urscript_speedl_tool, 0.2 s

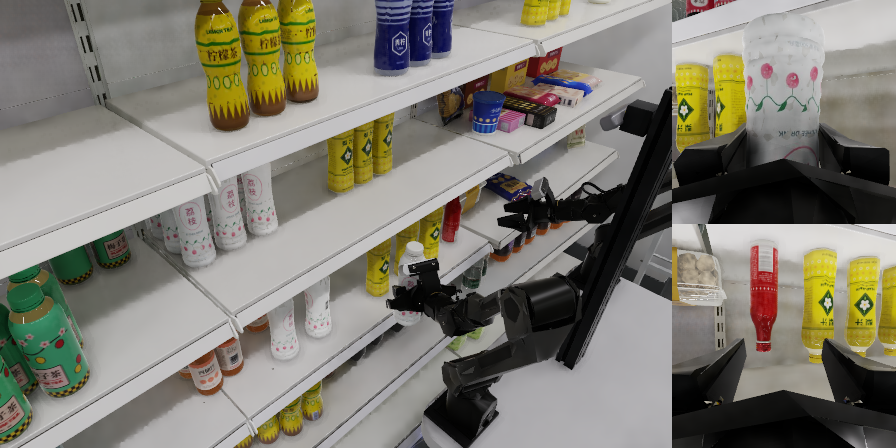R 466 764 1112, -82 38 43, -47 0 -88, 70. L 168 785 841, -30 43 85, -94 -2 -33, 56. Camera 928, 0 58 81, 100 0 0

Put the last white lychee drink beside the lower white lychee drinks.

speedl(in_tool([0.000, 0.000, 0.000, 0.00, 0.00, 0.00]), a=5) # right
rq_move(42) # right
speedl(in_tool([-0.026, 0.144, 0.107, -0.42, -0.12, -0.22]), a=5) # left
rq_move(138) # left
